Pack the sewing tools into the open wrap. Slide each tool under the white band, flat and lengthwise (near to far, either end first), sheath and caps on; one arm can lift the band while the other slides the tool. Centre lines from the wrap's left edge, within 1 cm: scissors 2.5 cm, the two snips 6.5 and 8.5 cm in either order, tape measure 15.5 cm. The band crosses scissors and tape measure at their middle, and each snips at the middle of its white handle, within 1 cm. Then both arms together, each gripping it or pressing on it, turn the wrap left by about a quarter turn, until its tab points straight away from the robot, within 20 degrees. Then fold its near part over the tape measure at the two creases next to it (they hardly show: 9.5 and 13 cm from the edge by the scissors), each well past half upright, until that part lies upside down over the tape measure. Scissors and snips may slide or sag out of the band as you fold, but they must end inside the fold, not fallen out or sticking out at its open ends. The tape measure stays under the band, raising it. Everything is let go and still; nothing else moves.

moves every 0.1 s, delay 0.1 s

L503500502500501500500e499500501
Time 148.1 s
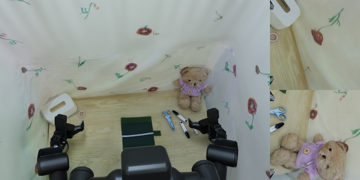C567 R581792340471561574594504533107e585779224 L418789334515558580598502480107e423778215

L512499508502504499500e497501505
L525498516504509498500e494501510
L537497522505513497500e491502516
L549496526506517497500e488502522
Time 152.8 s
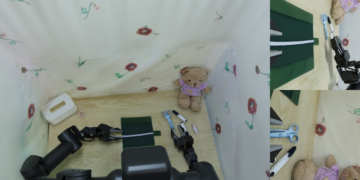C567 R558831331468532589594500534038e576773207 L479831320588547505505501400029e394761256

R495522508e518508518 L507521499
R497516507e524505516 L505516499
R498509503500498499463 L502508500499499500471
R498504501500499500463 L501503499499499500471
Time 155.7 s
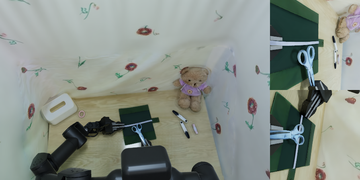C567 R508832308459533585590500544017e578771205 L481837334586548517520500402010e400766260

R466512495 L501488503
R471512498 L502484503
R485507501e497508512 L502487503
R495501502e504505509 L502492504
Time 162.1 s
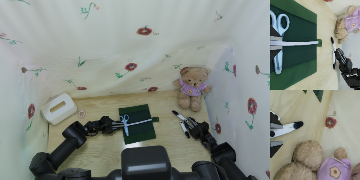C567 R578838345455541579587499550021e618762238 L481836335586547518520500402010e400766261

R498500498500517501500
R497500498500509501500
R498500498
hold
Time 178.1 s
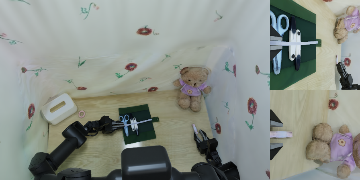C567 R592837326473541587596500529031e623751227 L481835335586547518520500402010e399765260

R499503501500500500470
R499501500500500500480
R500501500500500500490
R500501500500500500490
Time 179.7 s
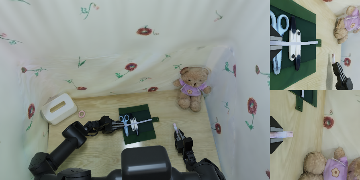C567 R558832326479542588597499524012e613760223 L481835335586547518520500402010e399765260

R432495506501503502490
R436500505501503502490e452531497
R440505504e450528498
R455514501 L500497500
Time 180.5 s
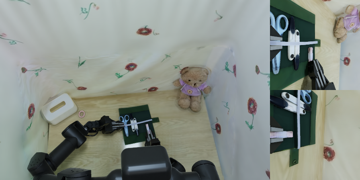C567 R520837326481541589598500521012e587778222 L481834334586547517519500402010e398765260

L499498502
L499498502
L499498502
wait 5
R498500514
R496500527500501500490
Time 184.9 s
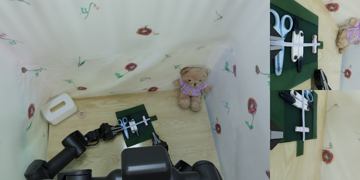C567 R526837322466536587593501536000e598774224 L479837329581546536540501408010e395764251

R500503508500487498500 L496502472498483500491
R498503508500487498500 L496502473499482500491
R496503508500486499500 L496502473499482500491
R493503507499486499500 L496502473498483500491
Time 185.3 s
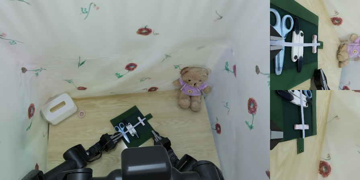C567 R524837326448536577583500556000e604772231 L478837318567546558565501424010e392760240

R491503507499487499500 L496502473498483500491
R489503507500487499500 L495502473499483500491
R486503506500486499500 L496502472499482500491
R485503506500486499500 L496502473499482499491
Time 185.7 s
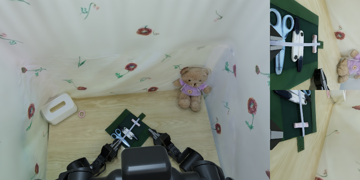C567 R519837328434536565570500571000e605773239 L476837309550547573583501444010e393760231

R483503505500487499500 L497502473499482499491
R481503504500487499500 L496502473499482500491
R479503502500486499500 L497502473498483500491
R477503501500486499500 L497502473498483499491
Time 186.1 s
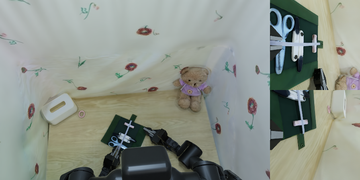C567 R511837330422536551555500584000e603775246 L474837299529546584594501467010e398762222

R475503499500487499500e488508515 L496502474499482499491
R473503498499487499500e486509514 L496502473499482500491
R472503496499487499500 L496502474499482500491
R471503495500487499500 L496502474499482500491
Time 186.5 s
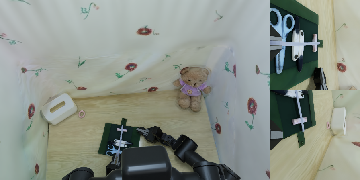C567 R501838328414536537540500592000e600777252 L473837290510547588599500489010e404765215

R476503495500489499500 L496502479499485500491
R481503495500491499500 L497502483499489500491
R491503497500496499500 L498501491500494500514
R497503499 L498501497500498500505
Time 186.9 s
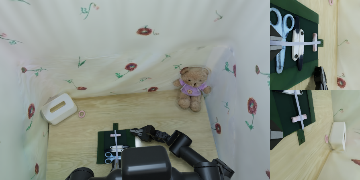C567 R492838326410536524526500597000e595779257 L473837282493547588600500508011e411767208

R501503500 L498497500
R501503500 L498493500500501500500
R501503499 L499495500
R501503499 L498499500
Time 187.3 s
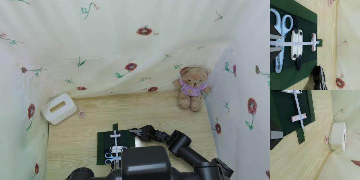C567 R492838326410536524526500597000e595779258 L472836282494547588600500507015e410766208

R501503499 L499500500
R501502499
R501502499
R501502499
R501502499
R501502499
R501502499
R501502499
R501502499
R501502499
R501502499
R501502499500499499509
R501502499 L500500501
R501502500 L500500501500500500495
R501502500 L500499501500500500495
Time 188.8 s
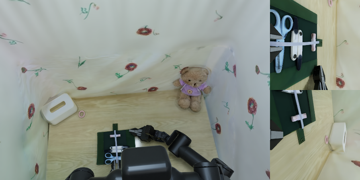C567 R492838326410537524526499597000e595779258 L472836282494547588600500507014e410766208

R501502499 L500500501500500500495
R501502499 L499500501500500500495
R501502499 L500500501500500500495
R501502499 L500500500500500500495
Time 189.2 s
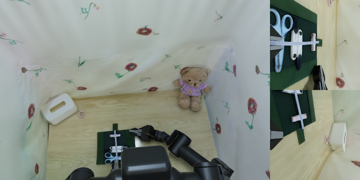C567 R491838326410537524526499597000e595779258 L472836282494547588600500507010e410766208

R501502500 L500500500500500500509
R501502500
R501502499 L500493503490500500500
R501502499 L500486505480500500500
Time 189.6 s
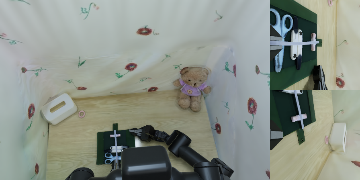C567 R491838326410537524525499597000e595779258 L472836282494552585600500507010e408765209

R501502499 L500478509475500499500
R501502500 L501475511474500498500
R501502500 L501474516475501498500
R501502500 L501474519476501498500
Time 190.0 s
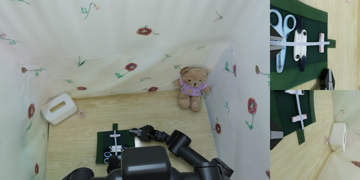C567 R491838326410537524525499597000e595779258 L472829284495582557600500507010e401763216

R501502500 L500476521481500499500
R501502500 L500478522485500499500
R501502500 L500487516493500499500
R501502500 L500493511e505505504
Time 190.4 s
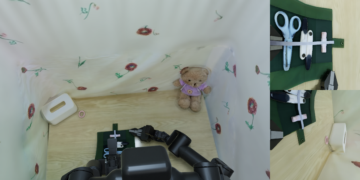C567 R491838326410537524525499597000e595779258 L471822291498593536600500507010e401767226

R501502500 Le504502497
R501502500
R501502500
R501502500
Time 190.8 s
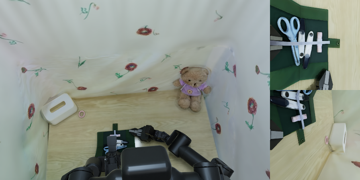C567 R491838326410537524525499597000e595779258 L471822291498593537600500507010e402768227

R501502500
R501502500
R501502500
R501502500
R501502500
R501502500
R501502500
R501502500 L500495507498500500500
R501502500 L500490513495500500500
R501502500 L499486526494499500500
R501502500 L498485533492499500500
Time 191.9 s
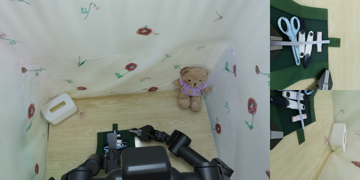C567 R491838326410537524525499597000e595779258 L472819293499595531600499507010e401768233

R501502500 L491488539490501503500e474457598
R501502500 L490489547488500503500e491465578
R501502500 L490491539495499503500e498479545
R501502500 L493494523502499502500
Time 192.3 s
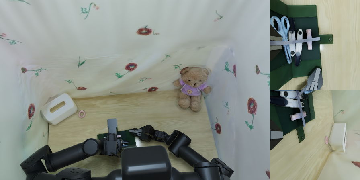C567 R491838326410537524525499597000e595779258 L472815305500599517600499506010e393758262

R501502500 L497501502
R501502500 L497501502
R501502500 L497501502
R501502500 L497501501
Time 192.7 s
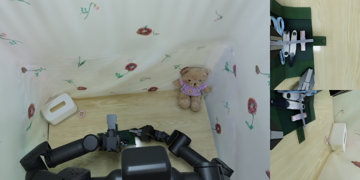C567 R491838326410537524525499597000e595779258 L471815308500598518600499506010e393756265

R501502500 L497501501
R501502500 L498501501
R501502500
R501502500
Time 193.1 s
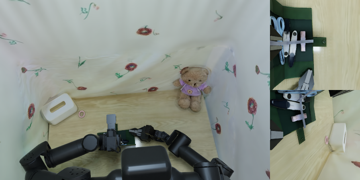C567 R491838326410537524525499597000e595779258 L470815308499598518600500507010e393756266

R501502500
R501502500
R501502500
R501502500 L499501513495500500500
R501502500 L499503525491500500500
R502502500 L499506542489499500500
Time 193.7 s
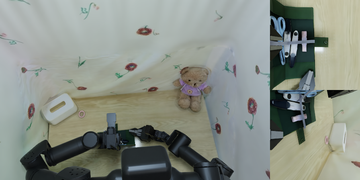C567 R491838326410537524525499597000e595779258 L470816311499599510600500506010e395755270

R502502500 L499510547487499499500e519487545
R501502500 L499515546487499499500e520484546
R501502500 L498518541488500500500
R501502500 L499521530488500500500
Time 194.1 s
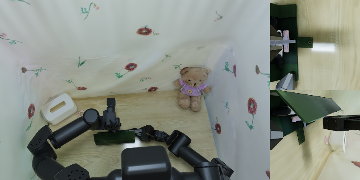C567 R491838326410537524525499597000e595779258 L469821326501600493600499506010e401753283

R501502500 L500520523490499500500
R502502500 L500519517492499500500e521489526
R501502499 L500518515493499500500e520486525
R501502499 L499516512495500501509
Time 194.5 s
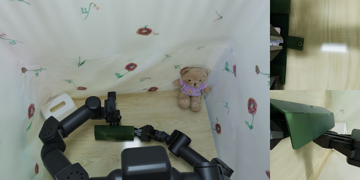C567 R491838327410537524525499597000e595779258 L469830335503597477600499507011e411751294

R501502499 L499515508495500501500
R501502499 L502512503496500499495
R501502499 L504510502496500499495e513494511
R500500500 L500500500500500500495
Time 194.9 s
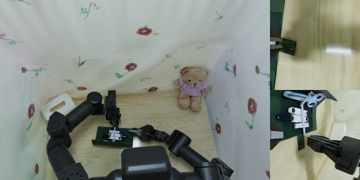C567 R491838327410537524525499597000e595779258 L467835337502596472600500507004e416750299

L500500500500500500500
L502501499
L505502498
L505500497
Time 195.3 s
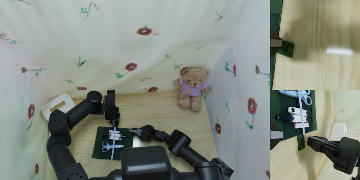C567 R491838327410537524525499597000e595779258 L466835337502596472600501508000e417748300

L505500498
L504500498
L504486497500500499505
L503471496501501499505
L501469486512503498509
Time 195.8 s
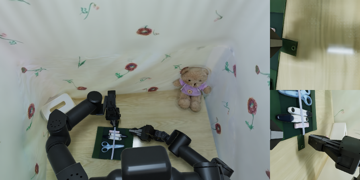C567 R491838327410537524525499597000e595779258 L467832336502596471600500508000e414747299

L501474475521505498509
L502482461523507497512e449486464
L505487458524508496508e458488463
L502490457524508498512
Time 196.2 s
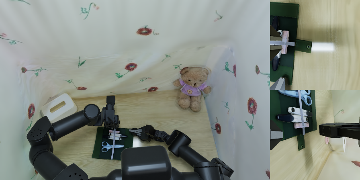C567 R491838327410537524525499597000e595779258 L467823326502600506600498500013e396743285

L503491455523508497508
L503494454523507497511
L502497454523506497507
L501505453522504496506
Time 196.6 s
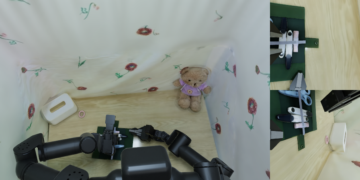C567 R491838327410537524525499597000e595779258 L468819312505590543599500489026e387743268

L499512454521502496500
L497518452521500496500
L496521453521500496500
L495523455520500496500
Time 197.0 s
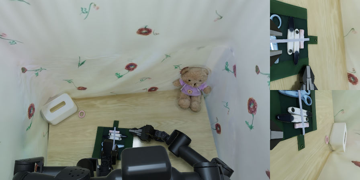C567 R491838327410537524525499597000e595779258 L467822298509568573599499488028e386750254

L496522459519500497500
L497518467515500498500
L498514475511501498500e512519479
L499508488506500499500e506509485
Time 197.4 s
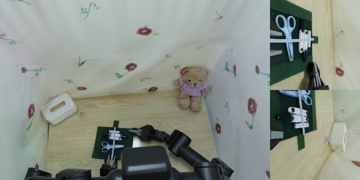C567 R491838327410537524525499597000e595779258 L467828285512548587599499487028e390758247

L499504496
L501499501
hold
hold
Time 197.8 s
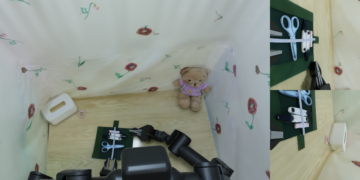C567 R491838327410537524525499597000e595779258 L466829284511547587599499488028e392761244

L501507505
L501516509500498500500
L501516508
L501511506
L500506502500500500472e501502491
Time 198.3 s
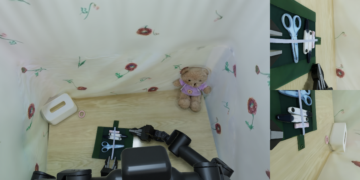C567 R491838327410537524525499597000e595779258 L466835287510547588599499490028e394763244

L501502501500500500472e500500490
L500501499500499500483
L500500500500500500492
L501500500500500500492
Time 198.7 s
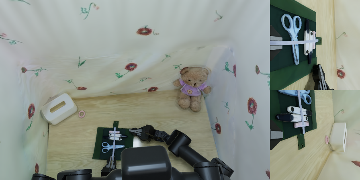C567 R491838327410537524525499597000e595779258 L466835287509547588600499490010e395764242

L500500500500500500492
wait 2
R499488498500499500514
R499475497500499500507
R486476481501492501510
R473482466501485501506
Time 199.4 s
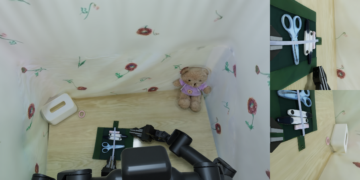C567 R492835324411540521523500597009e597778258 L466835287509547588600499490010e395764242

R469490457500482501514
R470490460501483501511 Le499499493
R475491469501486501511 Le499499492
R478490476501489502507
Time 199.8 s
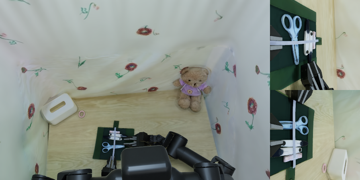C567 R483834308409542501501501600022e597778259 L466835287509547588600499490010e395764241

R487491489501494502500e494503499
R492491497e496503497
R496491502
R496491502
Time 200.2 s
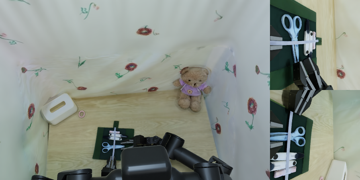C567 R480834303409542494494501600027e595779259 L466835287509547588600499490010e395763240

R496492501
R496492501
R497494501
R498496501
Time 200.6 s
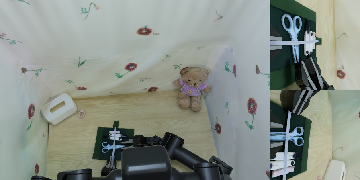C567 R479832303409541494493500600027e595779259 L466835287509547588600499490010e394763240

R499498501
hold
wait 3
R497506502
R495513504500501500500
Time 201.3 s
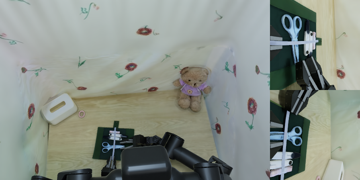C567 R478832304409540494493500600027e594780259 L466835287509547588600499490010e394763240

R495515502
R496513500
R498507500500500499473
R500504501500500499473
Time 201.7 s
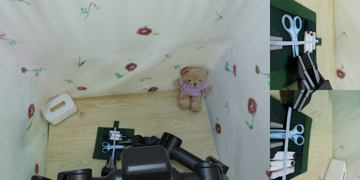C567 R477836304409540494494500600018e591781260 L466835287509547588600499490010e394763240

R501502501500500500483
R501502500500500500485
R501502499500500499485
R501502499500500499485
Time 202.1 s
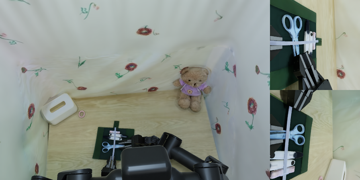C567 R477836304409540494494500600017e591781260 L466835287509547588600499490010e394763240

hold
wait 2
R501501494500502500490 L501499500
R501501488 L501497500
R500501482499502500490 L500497500
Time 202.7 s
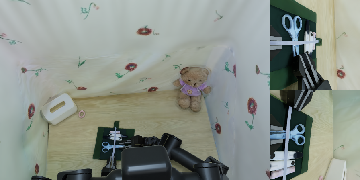C567 R477836303409540496495499600017e592781259 L466835287509547588600499490010e394763240

R500501480499503500490
R500501478
R500501477500502500490
R501501480500503500490
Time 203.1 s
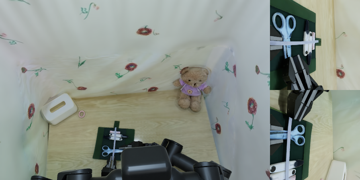C567 R477836296408540500500499600017e594780253 L466835287509547588600499490010e394763240

R501501481 Le499499493
R500501488 Le499499493
R500501495
R500501498
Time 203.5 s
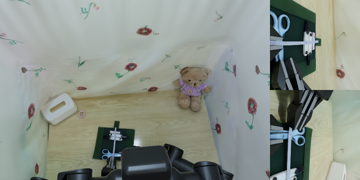C567 R477836291408540501501499600017e596779250 L466834287509547588600499490010e394763238

R500501498
R500501498
R500501498
hold
hold
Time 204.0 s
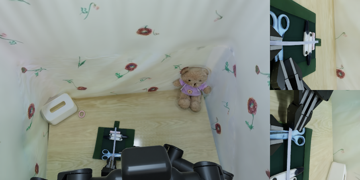C567 R477836291408540501501499600017e596779250 L466834287509547588600499490010e394763238

hold
R501501498
R501501496
R501501497500500499514 L500502500
R501500498500500499508 L500503500
R502489503500501500506 L500503500
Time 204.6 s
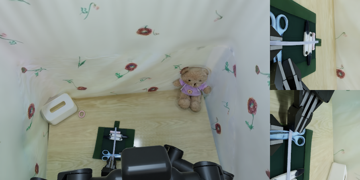C567 R478838290409542501501500600024e597779250 L466835287509547588600499490010e394763238

R500474510
R505478531501504502500
R509488548501506502500
R512496557501508501500
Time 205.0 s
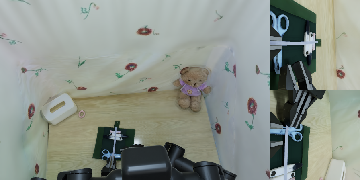C567 R480832299409541505506501600025e598778251 L466835287509547588600499490010e394763238

R511496556501507501500 Le500499493
R509496545501505501500 Le499499493
R507495536501505501500e492503508
R502495520e494503502
